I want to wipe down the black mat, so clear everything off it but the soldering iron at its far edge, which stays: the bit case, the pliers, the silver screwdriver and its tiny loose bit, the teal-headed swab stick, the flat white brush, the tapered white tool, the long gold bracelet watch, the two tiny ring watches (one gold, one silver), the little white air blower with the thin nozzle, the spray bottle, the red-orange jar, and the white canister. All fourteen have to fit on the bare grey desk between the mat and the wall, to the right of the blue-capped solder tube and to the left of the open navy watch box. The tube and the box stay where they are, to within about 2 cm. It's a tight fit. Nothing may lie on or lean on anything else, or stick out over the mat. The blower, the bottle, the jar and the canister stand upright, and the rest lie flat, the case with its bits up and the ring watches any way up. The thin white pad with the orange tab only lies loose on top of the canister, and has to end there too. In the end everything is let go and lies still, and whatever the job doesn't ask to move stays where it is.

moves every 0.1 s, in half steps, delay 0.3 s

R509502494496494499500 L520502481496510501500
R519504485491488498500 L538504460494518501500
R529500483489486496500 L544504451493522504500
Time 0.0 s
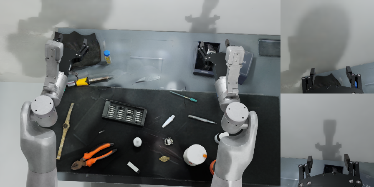C574 R560749361491528596600501509071e565772230 L451748364519528594598501480071e428771236

R529498483489486496500 L548506450491524504500
R531496484491486496500 L548504450493524504500
R529502485491486496500 L547504448493524504500
R531502484490486494500 L547506448493524504500
R531502482488486495500 L548506450493524504500
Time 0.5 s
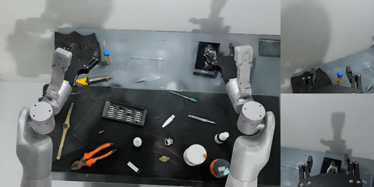C574 R564750357479536591598501522071e576770231 L461748354534534588593501463071e422770234

R531502484490486494500 L547506448491524504500e459482500
R529502485490486494500e570458492 L547504448493524506500e455480502
R531502482490486494500e572454491 L544504452496522507500
R533504482490486492500 L548504450493524506500
R531504482488486493500 L548502450493524506500
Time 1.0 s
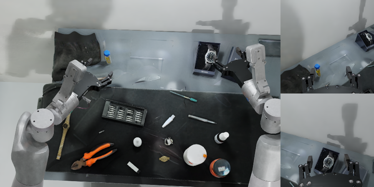C574 R570751352468545583594501535071e591763230 L474750340552541575582499443071e414768232

R529504485490486492500 L546500450496524507500
R529502485492486492500 L548502450496524507500e464474521
R529504483490486492500 L548502450496524507500e465472525
R529502483490484492500e550438492 L546504450496524509500
R529502483490484492500e546436493 L547502448496524507500
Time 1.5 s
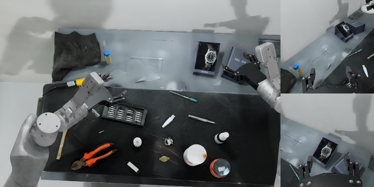C574 R576752347460555573588501548071e606751228 L486751327564548560568500427071e408764235

R533504484489486490500 L548500450496524507500
R529502485492486492500 L548502450496524507500e473464541
R529500485492486492500 L544504452498524509500
R531500482492486492500 L544502451498524509500
R531500484493486489500 L546502450498524509500e485458551
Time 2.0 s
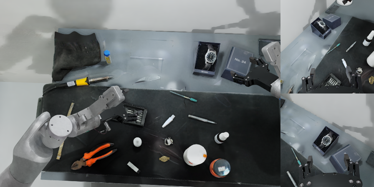C574 R582753342453563561580501560071e616738227 L499752313573555542550499414071e402757242

R531502484493486489500 L544502452500524510500
R529500485492486492500e519448504 L544502452500524510500
R529498485492486492500e517448504 L548502450498524509500
R533496484493486489500 L546502452498524509500
R532496486495486489500 L546502452500524508500
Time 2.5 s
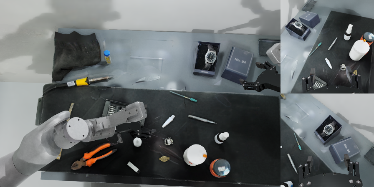C574 R588755337449571549570501571071e621727228 L511753299575561524530500405071e399749254

R517496494499492494500 L528500473501514506500
R513494495499494496500e506472501 L525500476501512504500e508468535
R516500490496492493500e507468502 L528502471499514506500e513466538
R525496492496494493500 L526502473501514506500
R512494497 L517500486501508504500
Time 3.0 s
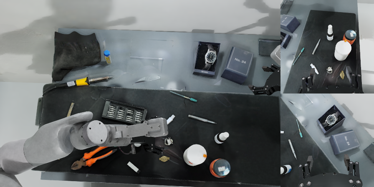C574 R594755333449577539561501579071e623720230 L521753288575566509512500401071e403742266

R508496498499496496500 L513500487500506502500
R507500494499494496500e502480501 L517500484500508502500e502464524
R505498497500494498500e504478501 L515502484500508502500e501454529
R514496497 L507502496503506505500
R510494498499498496500 L508502492501504504500
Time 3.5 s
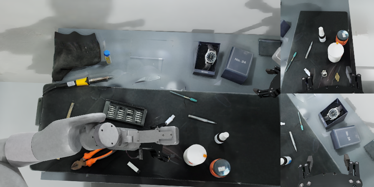C574 R597756331450580534557501582071e623716231 L527754282573568502503499400071e406737272

R507500496499496496500 L511500487500506502500
R506498499 L509502487499506502500e500460518
R505498497500498498500 L510500491e497450521
R505498497
R502496500
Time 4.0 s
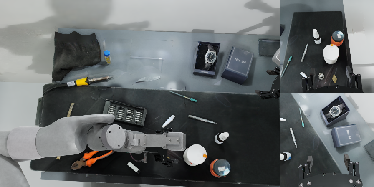C574 R598756330451582531554500584071e624713231 L530754279571570498497499400071e408731277

hold
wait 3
L504524499
L508548498
L506558492e496496499
L506552492e497490503
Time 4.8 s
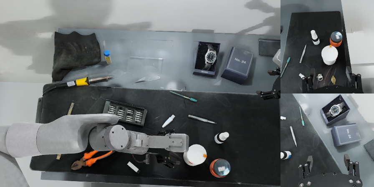C574 R599756330452582531554500584071e624712231 L531755279571570498497500400071e407725279

L502542500
L502524500
L503518497
L503520497
L505520495e503494503
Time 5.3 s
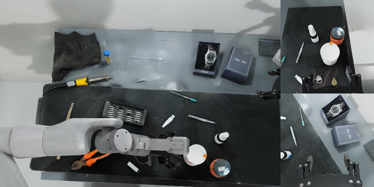C574 R599756330452582531554500584071e624712231 L532766278571571498497500400071e407726279

L505518495e503490505
L503514497
L503514497
L503514497
L503512495
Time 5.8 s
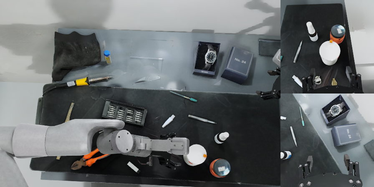C574 R599756330452582531554500584071e624712231 L533771278571571498497499400071e407725279

L503506495
L503502497
hold
L501500496
L501500496
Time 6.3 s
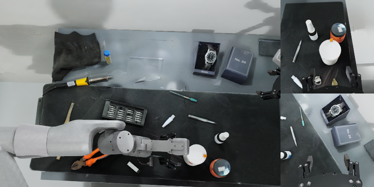C574 R599756330452582531554500584071e624712231 L533773278571571498497500400071e408726279

L501502496
L501500496
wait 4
L514514499
L526526498
L538540497
L547546497
L542544496
L537540499
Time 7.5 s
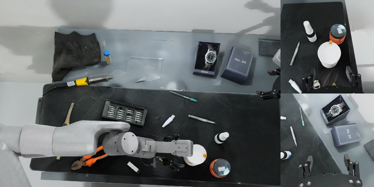C574 R599756330452582531554500584071e624712231 L537776277571571498497500400071e411728280

L527532502
L521524501
L515516503
L511512502
L505508503502500500483
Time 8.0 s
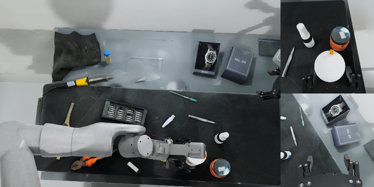C574 R599756330452582531554500584071e624712231 L547786277571571497497499400071e421734282

L501504504502500500483
L500502502500500500489
L499502502500500500490
L499502502500500502490
L499502502500500502490
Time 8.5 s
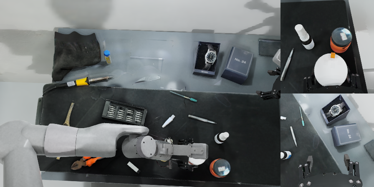C574 R599756330452582531554500584071e624712231 L549788277571570497496500400064e423735282

L499496502
L499490502
L500478502
L502464501
L502450501
L502446501e499494502
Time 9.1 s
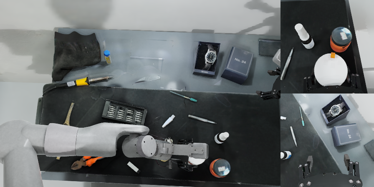C574 R599756330452582531554500584071e624712231 L548787277570571497496500400064e423734282

L503464503e500500500
L505484503
L502496500
L502494500
L502494500
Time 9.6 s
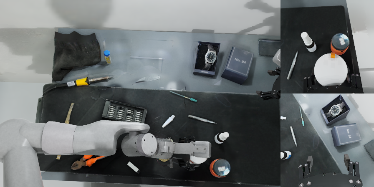C574 R599756330452582531554500584071e624712231 L548779277570571498496500400064e423733283

L502496500
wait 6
L493498524500494500490
L487496550500488500490
L483498568500484500490
L482496572500484500490
L480496573500484500490
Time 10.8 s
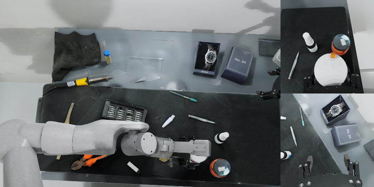C574 R599756330452582531554500584071e624712231 L548778279571571499498500400064e422733283

L481496574500482500490
L480496573500482500490
L480494573502484501490
L480494573502484501490
L481496574500482500490
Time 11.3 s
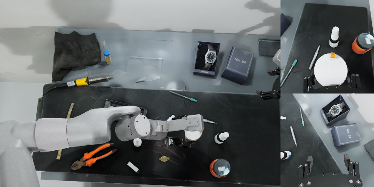C574 R599756330452582531554500584071e624712231 L544777297570570508513499401064e419732282

L479496575500482500490
L480496573500484500490
L480494573500484502490
L480494573500482502490
L482492572502484500490
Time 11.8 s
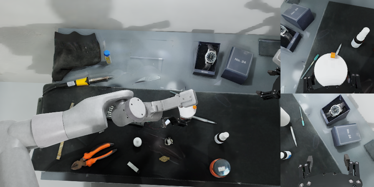C574 R599756330452582531554500584071e624712231 L539776314568570519527499404064e418731282

L484494570500484500490
L484494570500484500490
L484492570502484500490
L482492570502484500490
L484492570500484500490
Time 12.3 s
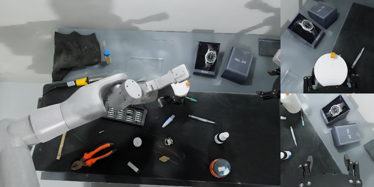C574 R599756330452582531554500584071e624712231 L535775332565571529541499409064e419729283

L484492570500484500490
L484492570500484502490
L484492570500484502490
L484490570502484500490
L482492570502484500490
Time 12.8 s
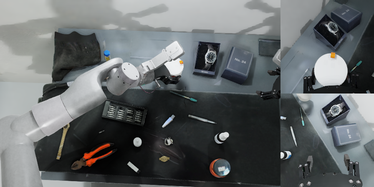C574 R599756330452582531554500584071e624712231 L530774350560571537554499416064e423728285

L482494570500484500490
L484494570500484500490
L484496570502484500490
L484504570502484500490
L483510568500484502490
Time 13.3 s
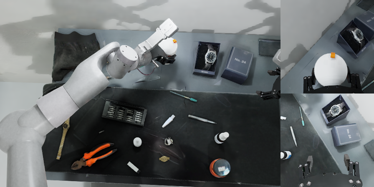C574 R599756330452582531554500584071e624712231 L526773367554571546565499424064e429726288

L486526555500484502490
L490540545500484500490
L493552522500490500490
L497552505
L500542498
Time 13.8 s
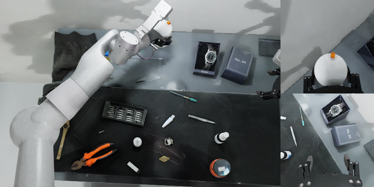C574 R599756330452582531554500584071e624712231 L522777384547570554576500435064e438725289

L500532498
L500522500
L500518500
L500510500499500502514
L500504498499500502508
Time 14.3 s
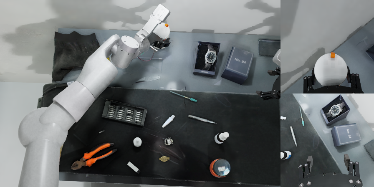C574 R599756330452582531554500584071e624712231 L521787385545570555578500437064e442728288

L498502499500500502506
hold
L494502501
L494504501
L494504501
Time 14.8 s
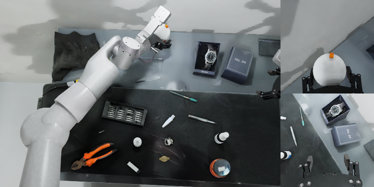C574 R599756330452582531554500584071e624712231 L522788385545570555578500437070e443728288

L493498498
L492492494
L488480482
L482470476
L474458467
L470450460
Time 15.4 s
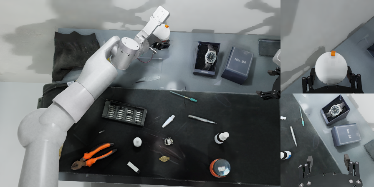C574 R599756330452582531554500584071e624712231 L520787384544571555578501437070e440728288

L482468476
L496490493
L503502497
hold
hold
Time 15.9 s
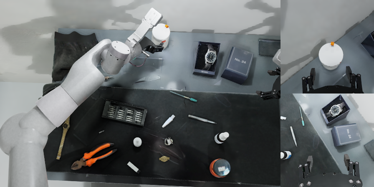C574 R599756330452582531554500584071e624712231 L514778378544571555578501437070e428729286

hold
L494502475500508500500
L488504449500516500500
L475510440498518500500
L476510436500520500500
L476508436500520502500
L476508436500518502500
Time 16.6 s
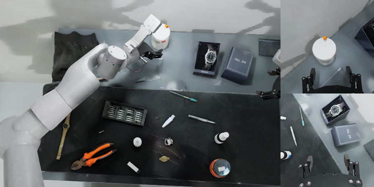C574 R599756330452582531554500584071e624712231 L514779371549571551573500431070e422729284

L477506438500518500500
L476510436500518500500
L477508438500518500495e456502469
L478508435500520500495e458502469
L477508438500518500492
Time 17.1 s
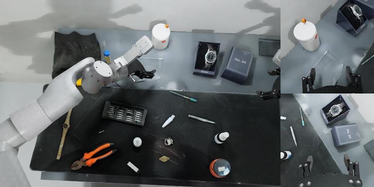C574 R599756330452582531554500584071e624712231 L508780353557571542559500420070e408728278

L477508438500518502495
L478508435500520502492
L479506437500520500494
L477506438500518500492
L477506438500518500495
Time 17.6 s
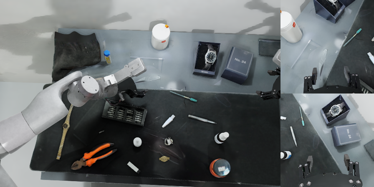C574 R599756330452582531554500584071e624712231 L503782336564571531544500410061e397727271

L476506436500518500494
L477508438500518502500
L478508435500520502495
L478506435500520500500e475496465
L477506438500518500500e475498463
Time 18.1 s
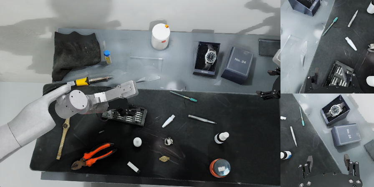C574 R599756330452582531554500584071e624712231 L498784319568571519528499404051e389723263

L479508437500518500500
L487504464500510500500
L488504468500508500500
L486504460500512500500
L484506459500512500500
